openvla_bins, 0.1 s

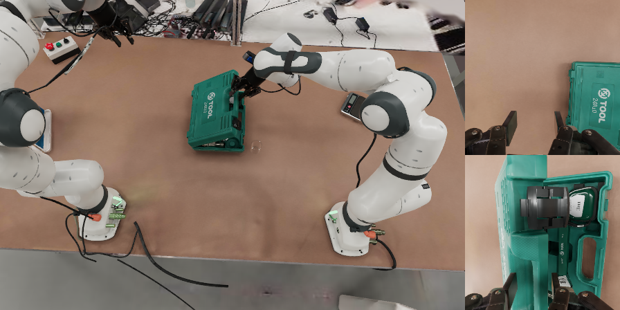R 15 -261 1189, -58 42 70, 81 26 52, 44. L -399 -421 1008, 21 34 92, 98 -9 -19, 49. Camera 1172, 2 -41 -91

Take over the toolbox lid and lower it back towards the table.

115 123 117 128 128 128 88 143 140 129 131 135 125 145
